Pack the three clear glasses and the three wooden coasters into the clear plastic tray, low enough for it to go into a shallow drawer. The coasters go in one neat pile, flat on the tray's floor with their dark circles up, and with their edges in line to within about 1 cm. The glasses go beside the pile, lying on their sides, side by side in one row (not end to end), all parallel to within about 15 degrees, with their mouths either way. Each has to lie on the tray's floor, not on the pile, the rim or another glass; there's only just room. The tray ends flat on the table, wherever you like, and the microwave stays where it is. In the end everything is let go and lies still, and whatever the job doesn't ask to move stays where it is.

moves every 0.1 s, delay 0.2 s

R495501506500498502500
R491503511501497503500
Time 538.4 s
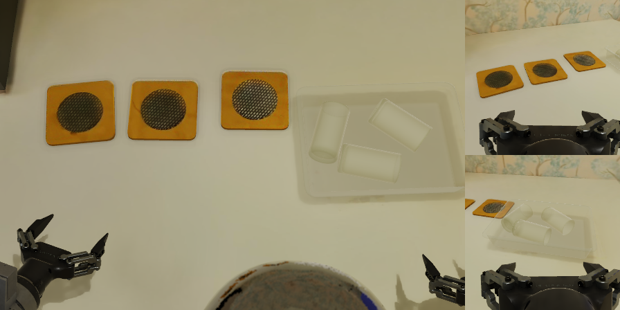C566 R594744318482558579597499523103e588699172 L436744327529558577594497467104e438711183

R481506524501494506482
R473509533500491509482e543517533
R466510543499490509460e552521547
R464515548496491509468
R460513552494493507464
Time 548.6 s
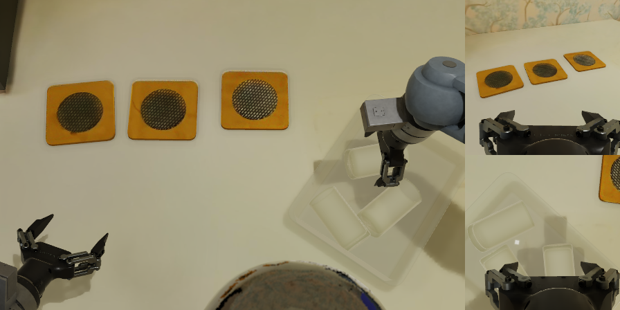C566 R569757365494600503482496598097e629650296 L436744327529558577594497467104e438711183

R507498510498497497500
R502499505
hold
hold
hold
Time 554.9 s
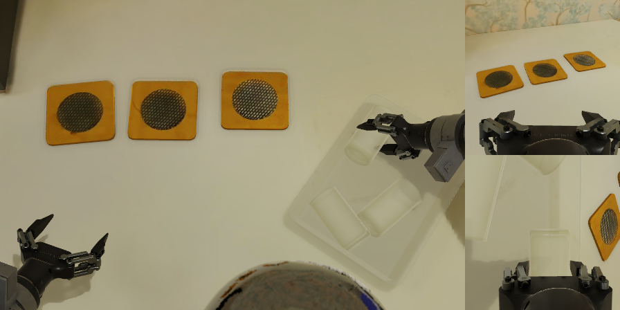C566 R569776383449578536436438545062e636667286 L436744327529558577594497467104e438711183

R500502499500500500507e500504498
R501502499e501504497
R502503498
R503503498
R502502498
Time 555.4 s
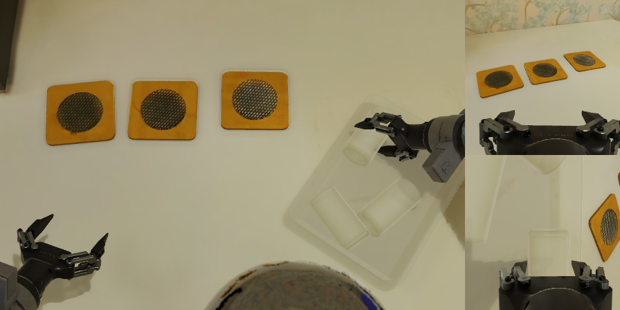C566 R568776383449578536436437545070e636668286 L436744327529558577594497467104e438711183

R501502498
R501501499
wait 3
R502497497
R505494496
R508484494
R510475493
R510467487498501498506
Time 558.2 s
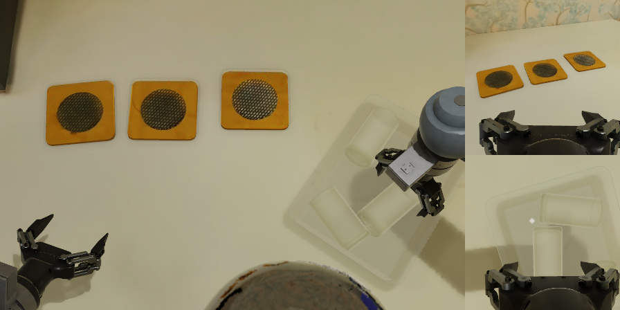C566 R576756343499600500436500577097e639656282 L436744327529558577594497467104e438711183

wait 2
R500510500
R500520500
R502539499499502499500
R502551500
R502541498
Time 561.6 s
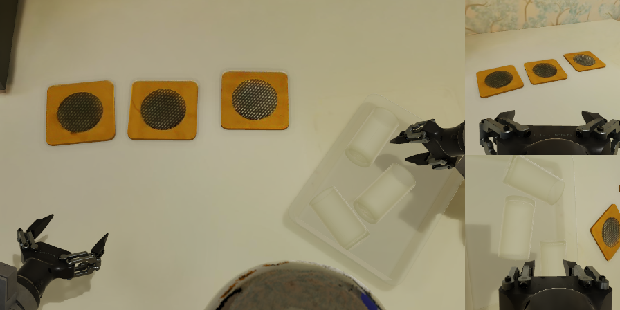C566 R579754370454583532433444549045e645660267 L436744327529558577594497467104e438711183

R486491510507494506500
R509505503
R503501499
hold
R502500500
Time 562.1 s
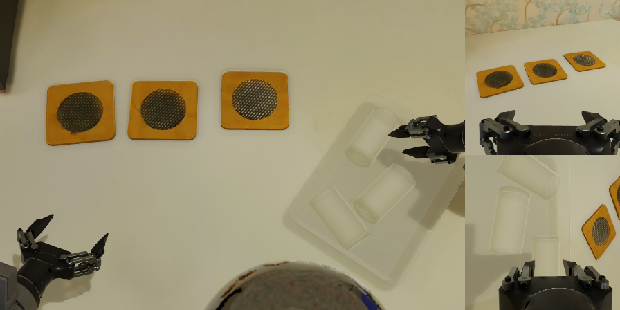C566 R578754370454583532433444549045e644661267 L436744327529558577594497467104e438711183

R502500496497501498512
R500501492495502496512
R495500486491503492530
R491502478487504489524
R488500474485504484535
R489501470483505480524
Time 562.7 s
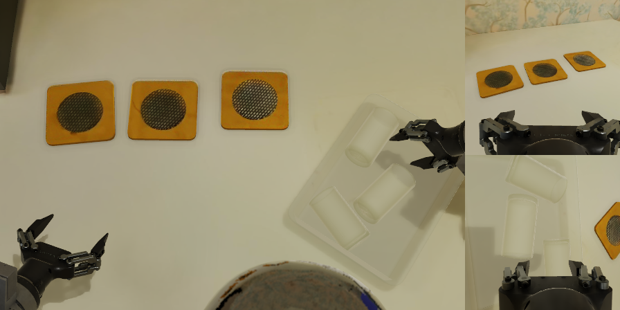C566 R579755364466591522431459560074e643660271 L436744327529558577594497467104e438711183

R486499474486504482515
R490500478489504485500
R495501484493503489500
R495500491496501493500
R498500496498500496500
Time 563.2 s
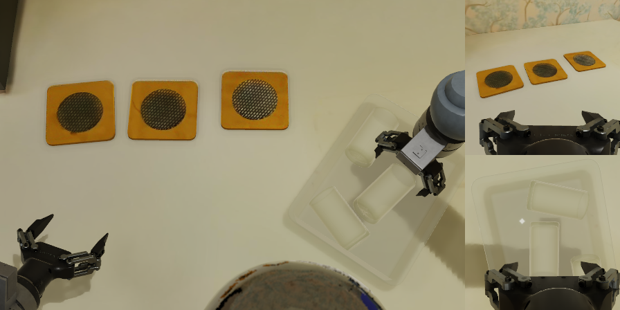C566 R575757352496600502431496572097e638659284 L436744327529558577594497467104e438711183

R498499499
hold
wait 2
R500510499
R500520499499501500500
R500539498
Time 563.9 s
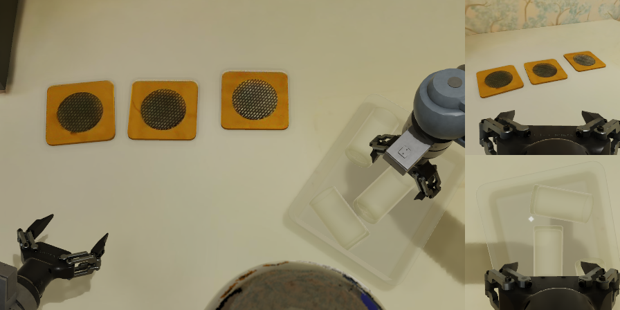C566 R575757351500600500430499572097e636660287 L436744327529558577594497467104e438711183

R501551499500503500500
R501541496
R501524497
R500512502500501500482
R501510500500501500482
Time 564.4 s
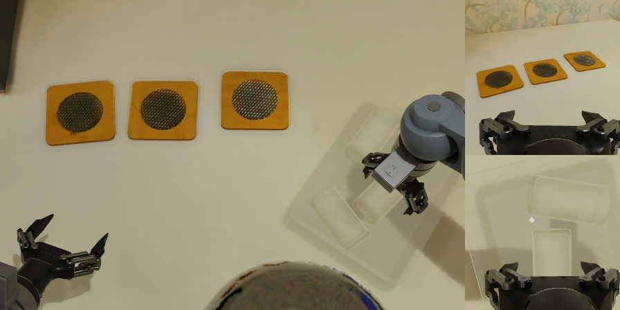C566 R575775350499600500432500574097e634665290 L436744327529558577594497467104e438711183

R501506500500500500460
R501503500500500500461
R500501501500500500473
R500501500500500500484
R500501500500500500484
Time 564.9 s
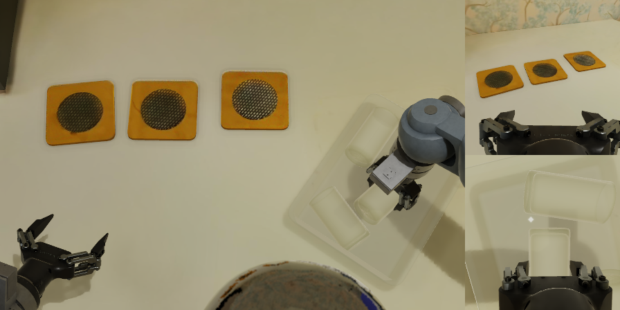C566 R575777350499600500433500574062e633666290 L436744327529558577594497467104e438711183

R500501500500500500484
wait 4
R500496500
R500491500
R500479500
R500469502
R500462506504498502490
R500459506507496503490
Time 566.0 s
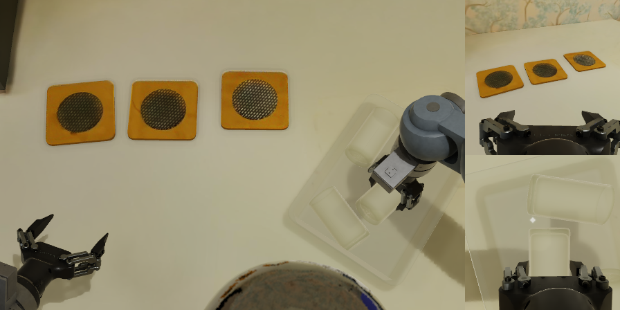C566 R576771350500600499433501574062e635664287 L436744327529558577594497467104e438711183

R503463511512493506490
R503469518517489510490
R510481528519489516490
R512489536520490521490
R519499537515494522490
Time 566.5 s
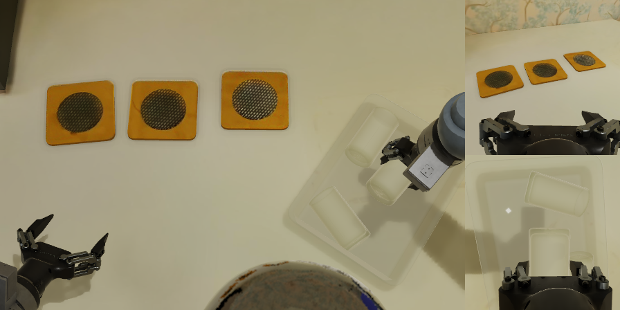C566 R576756358481596522424472559062e642659275 L436744327529558577594497467104e438711183

R521505535510497521490
R518506528506500515490
R515507518502501509490
R503501510501500505490
R502498505
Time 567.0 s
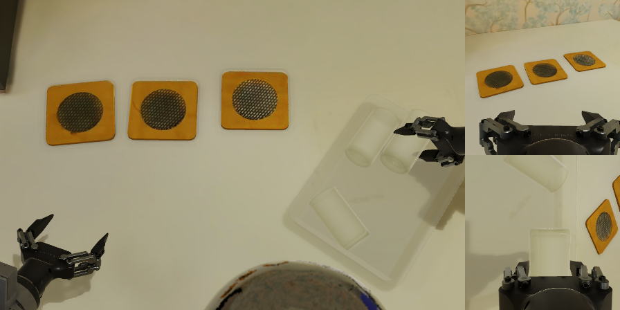C566 R583758372450580534435440546062e645662267 L436744327529558577594497467104e438711183

R500496503
R499496502
R499496502
R499496502
R499497502
R500498501
hold
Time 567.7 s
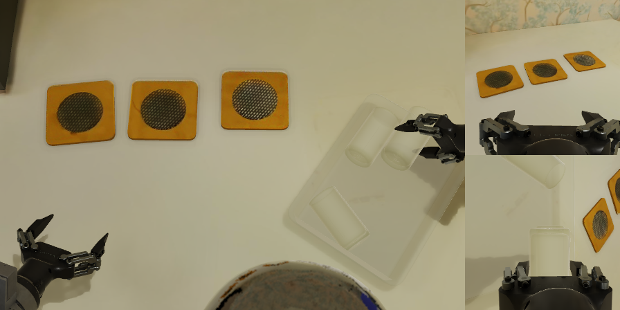C566 R583758374450579535436439546062e644663268 L436744327529558577594497467104e438711183

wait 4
R500507500
R500515500
R500533498
R499545497
R499544496
R500535498
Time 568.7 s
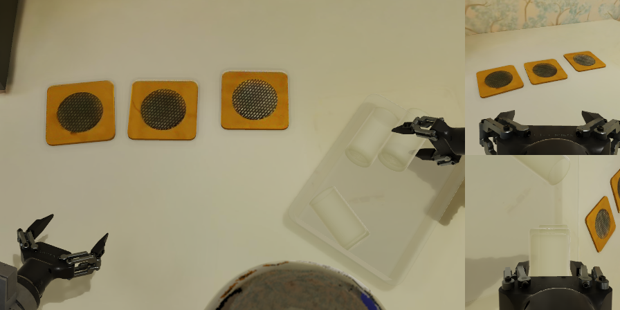C566 R582767374449578536436438545062e643665270 L436744327529558577594497467104e438711183

R500520501
R500511500
R500505500
R499504499
R499504499500499500514
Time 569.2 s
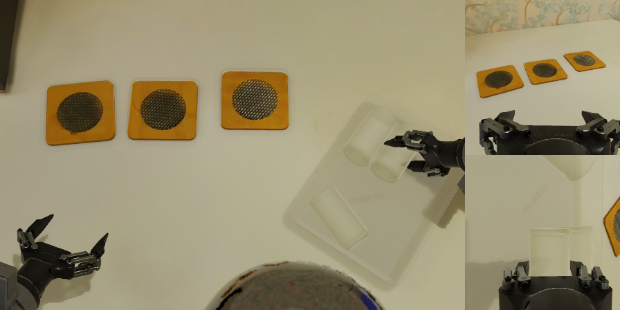C566 R582776374449579535436438546062e641669274 L436744327529558577594497467104e438711183

R499503499500499500510
R500503498499500499507
R500503498
R499502499
hold
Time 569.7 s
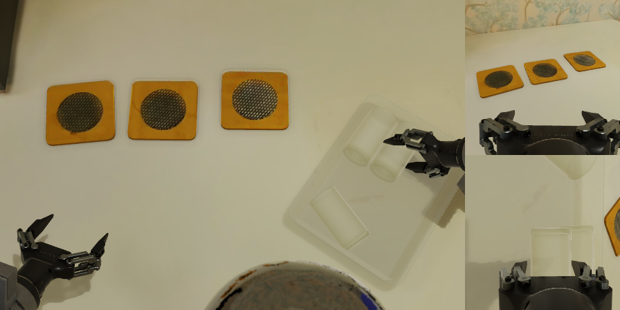C566 R582776374450579535436439546070e641669274 L436744327529558577594497467104e438711183

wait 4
R502497498
R504493496
R510482493
R514473491
R512467488504498498500
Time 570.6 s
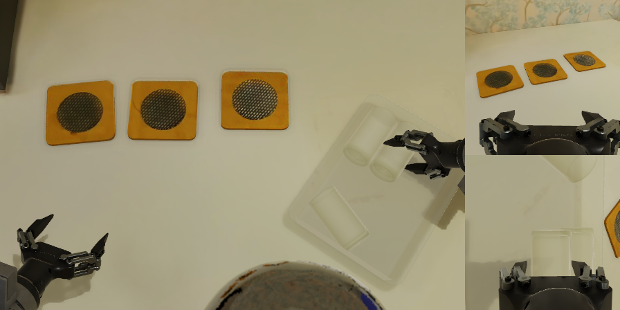C566 R584774372450579534435439546070e642667271 L436744327529558577594497467104e438711183

R506464484507496496500
R493472474511490493514
R483480468515485489514
R470490458517479489522
R463498451519475489515
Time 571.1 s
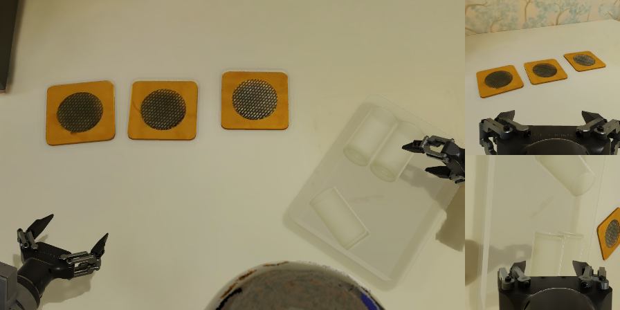C566 R586761362455579541423443527081e647660256 L436744327529558577594497467104e438711183

R462503446517472493510
R461503446515470496500
R471503456513474497500
R475502462510477499500
R485501476507485500500
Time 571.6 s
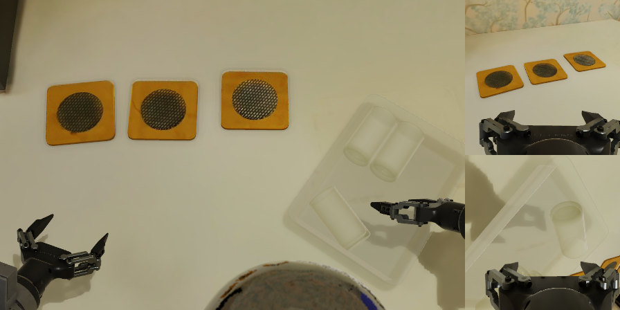C566 R569761337444573540417455467096e648657243 L436744327529558577594497467104e438711183

R492501485504491500500
R497500493502496500500
R500499498
hold
hold
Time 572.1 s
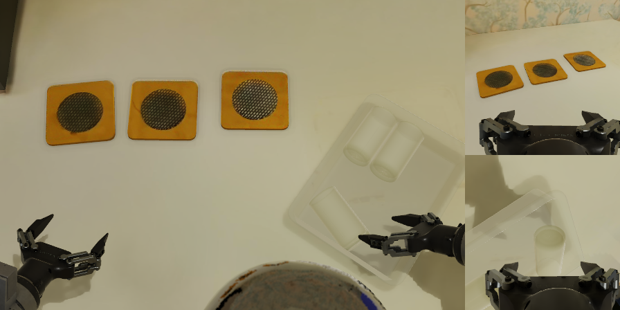C566 R565762330438570536424458451096e648657242 L436744327529558577594497467104e438711183

hold
R494506504
R487513508
R476526513
R471535518
R477528513
R489518508
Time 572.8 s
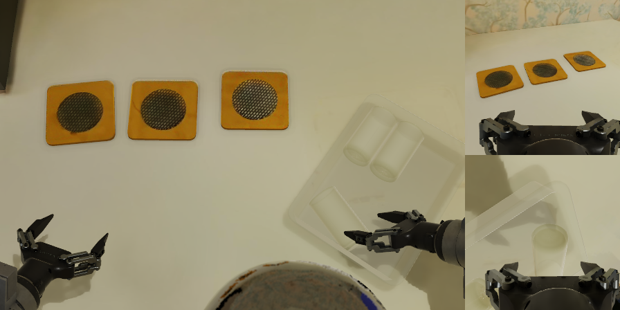C566 R555771335438569536424458451096e648661250 L436744327529558577594497467104e438711183

R496511506500500499483
R495508504500499500483
R499504503500500500460
R500502501500500500461
R500501501500500500473
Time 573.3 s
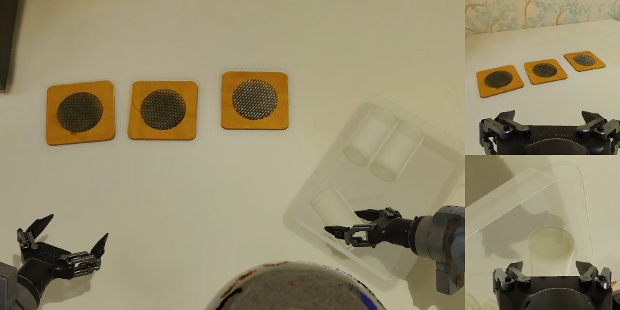C566 R551776338438569536424458450072e646666259 L436744327529558577594497467104e438711183

R501501501500500500483
R501501501500500499483
R501501501500500499483
hold
hold
hold
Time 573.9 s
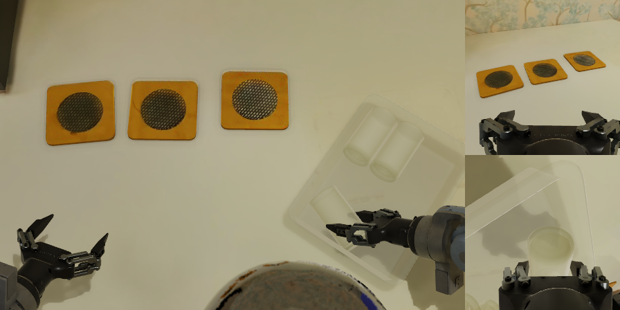C566 R551776338438570536424458450062e646666259 L436744327529558577594497467104e438711183

hold
R501496501
R501491501
R500479500
R498467501
R500458506503504501490
R505455507505507501490
R514461510507513500490
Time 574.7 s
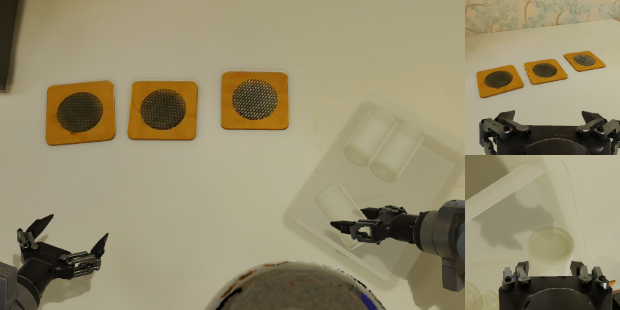C566 R553767338440571537422459452062e647662254 L436744327529558577594497467104e438711183

R522468515507520498490
R531479518505526496490
R536485521504530495490
R541491522500532493490
R542494523496532491490
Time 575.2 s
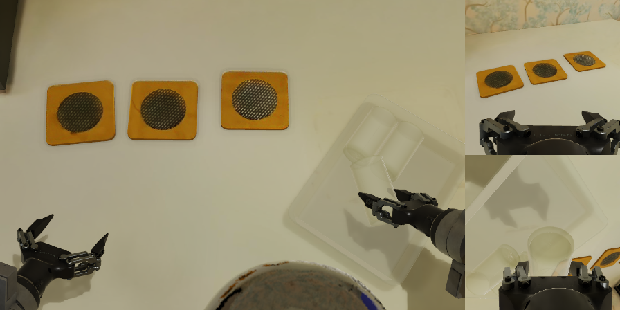C566 R570755348468570564406470486062e648658246 L436744327529558577594497467104e438711183

R539495526496531489490
R539497527496530488490e492529548
R534501524495526489490e488531546
R530505520495523491490
R519505514497516493490
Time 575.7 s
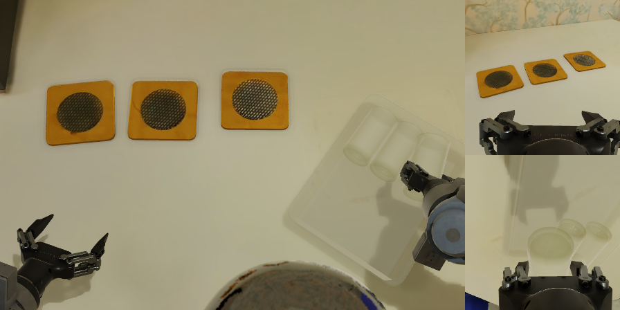C566 R594756359522577559410493543062e645666260 L436744327529558577594497467104e438711183

R512502511499510496490
R505500506500505499490
R502497505
R499497503
R499497503
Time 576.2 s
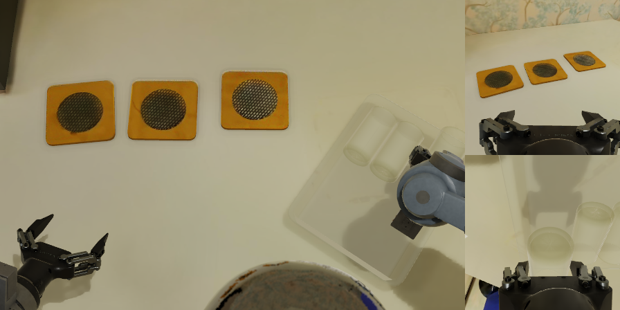C566 R600758363537578551418501558062e641672272 L436744327529558577594497467104e438711183

R499497502
R499497502
R499498502
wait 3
R499508500
R498518500
R498537499
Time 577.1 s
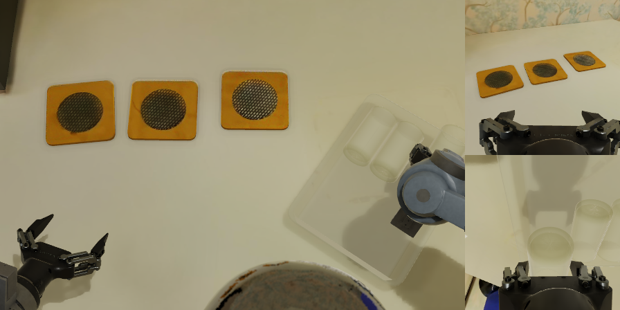C566 R600758364537577552419500558062e641673273 L436744327529558577594497467104e438711183

R499549498
R501540496
R503525497
R502513500
R501510499
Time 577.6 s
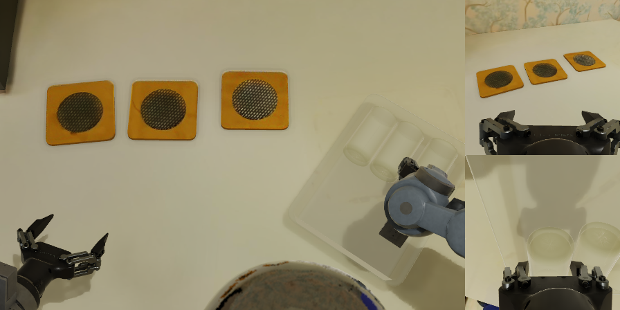C566 R599774364537577552419500558062e638678276 L436744327529558577594497467104e438711183

R500506498499500499514
R500504499500499499509
R500503499500500500506
R501503497
R501503497
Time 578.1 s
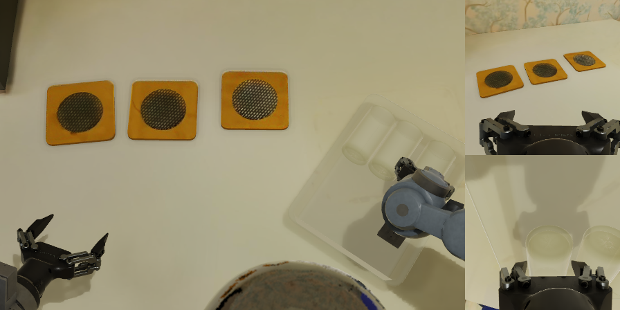C566 R599776364537577552418500558070e638680276 L436744327529558577594497467104e438711183

R501503497
R501503498
R501502498
R501502498
R500501498
R500501499
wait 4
R500496498 L503501503500501499500
R499491496 L506501507499503498500
R495478495 L509502511499505497500e465497510
R494466496 L511503514499506497500e459496513
R489459500503500505500 L514508516497507496491
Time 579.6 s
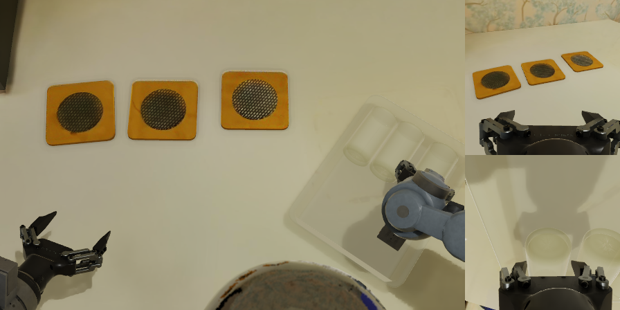C566 R599774361538578550419502559070e639678275 L438744331533557575593494464104e432713187

R485457503504501509500 L516507521497508495491
R482465509505504517500 L520507527496509494478e457509540
R479473514507506524500 L523508530495510494482e443498547
R481482518508510528500 L523509531494509495474
R479491519508511532500 L522510531493507495483
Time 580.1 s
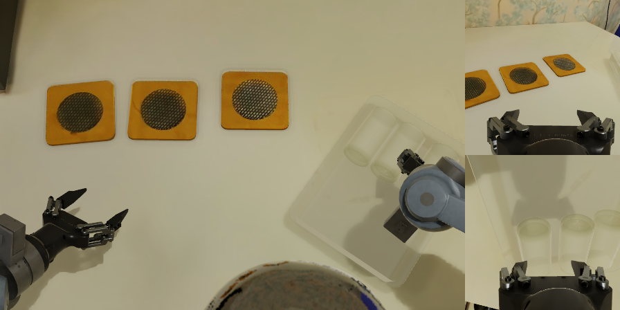C566 R592759362522583552426480564070e643672268 L448747342550557565585483450082e410712204

R482495520507513532492 L522511531491506497477e442471565
R486495519506516531492 L522511532491505498484e450468570
R483495520505517531486 L521510533491504499489
R485497519503517531490e500512489 L521510532490502500500
R485496520502518530490e498516491 L521508534490500502500e479466574
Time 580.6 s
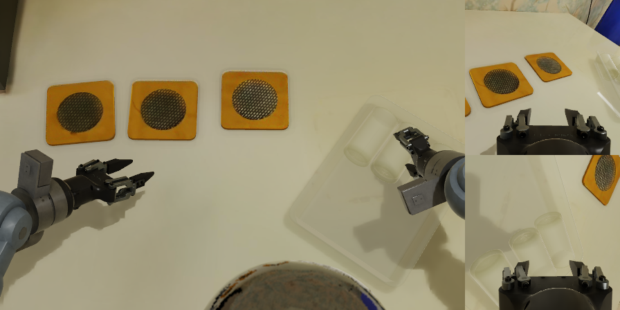C566 R579757370485579559471440574060e645672259 L462751358561562550577468445053e384700236

R484497518501519530494 L521508534490499503500e488466574
R480497519500520530500 L520506535491499505500
R481498519499521529500 L520504536491498505500
R479497520499521528500 L520501537492496506500
R478497519497522528500 L521501537492495507500
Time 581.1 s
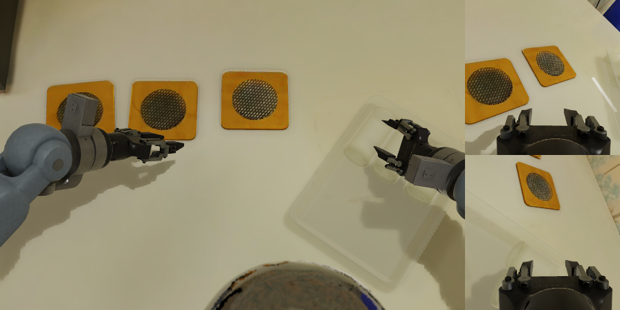C566 R569756379466565568535442574051e643681256 L474755374558573537580461454051e380687272

R477497521495523527500 L523500536492495507500
R476497522494523526500e480542506 L520501538493493508500
R473496523491523525500e474545511 L520503537493492509500
R472497523488523524500 L521505535493492509500e540486550
R470493527484522520500 L518508533494491508500
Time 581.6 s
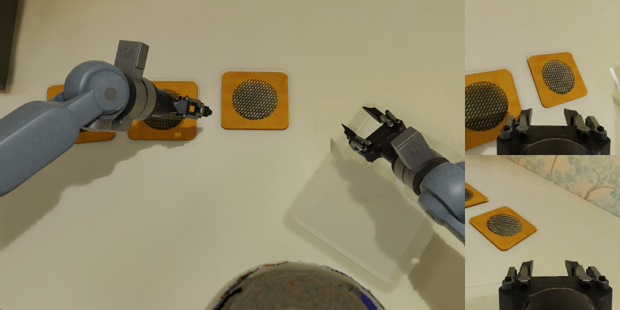C566 R557757388467558574584482552051e634697262 L487757391543585530589465470051e392677303

R470495527480520517500 L514512531494490508500
R467493531477517512500e471495569 L511517525494491507500
R468498533474514508500 L511516522495492506500e537490527
R472505535472509500500e474432600 L506518518496492505500e532488521
R471511535471505496500e460412601 L504518517498494505500
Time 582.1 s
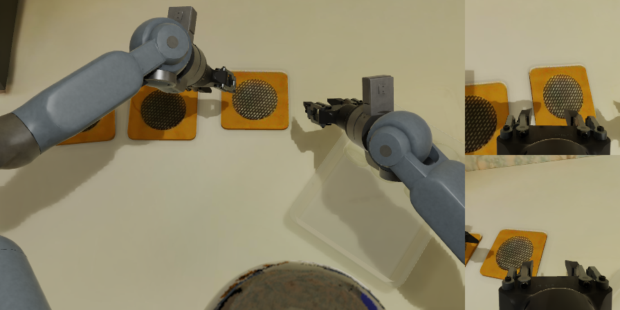C566 R539759398471577556596523518051e616703284 L497764404528593525596474488051e411675321

R487517533478504493500e454420579 L500518510499496503500
R500521532487503492500 L499517504
R507525518493502494500 L497514501e505494504
R507520511499501496500e480487513 L500512500e506491505
R505513505e492491506 L499507502
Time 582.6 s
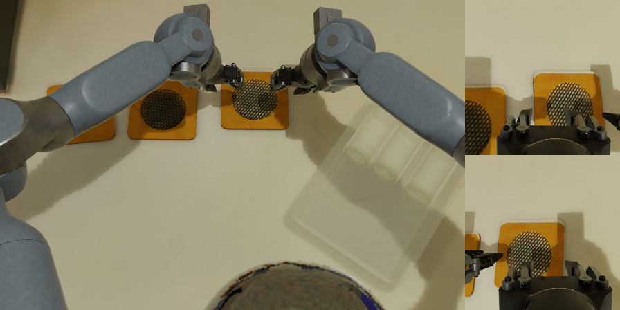C566 R527771408477594525597523505051e599676318 L498772408523594524597478494051e421674326

R503508503 L499505502
R499500505 L500503501
R500498504 L500502500e502495502
R500497502 Le502495502
R500497502
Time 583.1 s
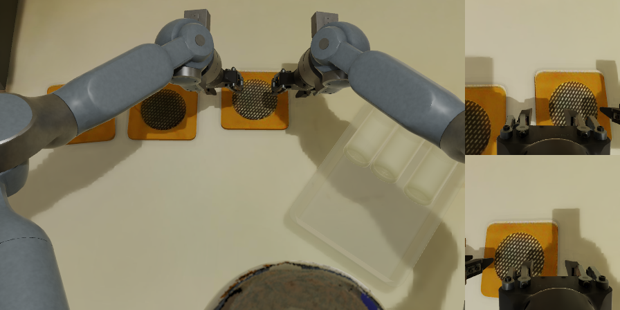C566 R528776409478594525598522504051e595674321 L498775408523594524597478494051e422672327

R499497502
R499497502
R499498501
R499498501
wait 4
R499505500 L501506499
R499510500 L501510499
R499512499 L500513498
R502509499e495492504 L498508499e505495503
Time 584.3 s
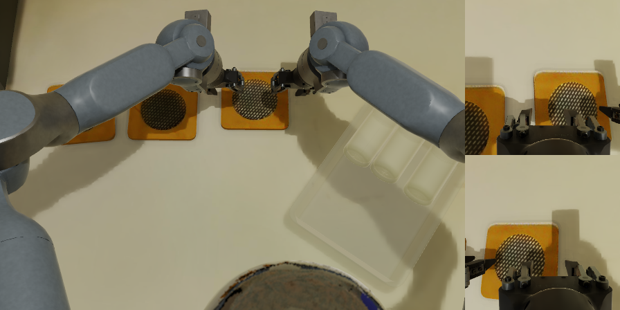C566 R528777409478594526598521505051e594673321 L499776409523594525597478494051e423671328

R502507499e495488505 L499507499e505492504
R503505501 L499505501
R502506501 L500506499
R500507500 L499507499
R501508499 L499509498
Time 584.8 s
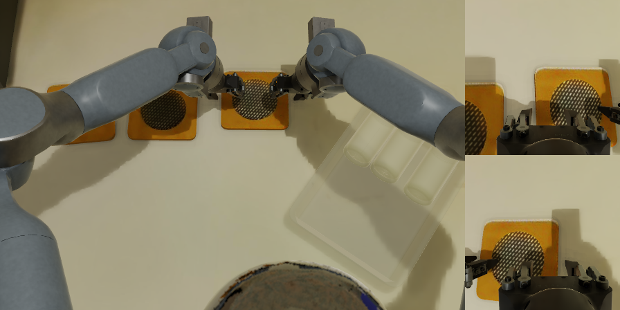C566 R528780409478594526598521505051e592671322 L499779409523594525597478494051e425670329

R501507499e494493504 L499507499e506494503
R501505500e495492504 L499504499e505493503
R503505498 L498504498
R503504498 L498504497
R503504498 L498504497
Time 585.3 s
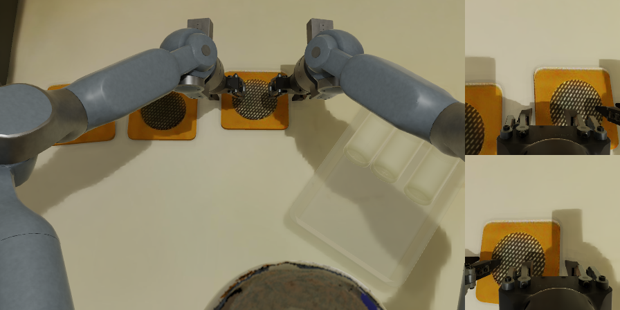C566 R527781409478594526597522505051e590670323 L499780409523594525597478494051e426669330

R503504498 L498504497
R503504497 L498504498
R503504497 L498504498
R503504498 L498504497
R502504498 L498504497
R503504498 L498504497
R500503498 L500502497
R498502498 L503500497
R494502497 L506501497
R491502497 L509501496
R488502496e491494504 L512500495
R485501494e490494504 L515499494e509496503
R486501494 L514499494e507496503
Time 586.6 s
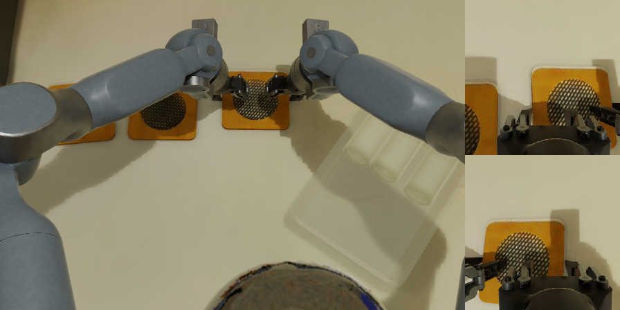C566 R526781409479594527598520504051e589670324 L501780409522594525598479494051e428669330

R486501494 L513499494
R487501494498498502500 L512499494
R487501494498498502500 L512499494
R487501494499499503500 L513499494
R487501494499499503500 L513499494
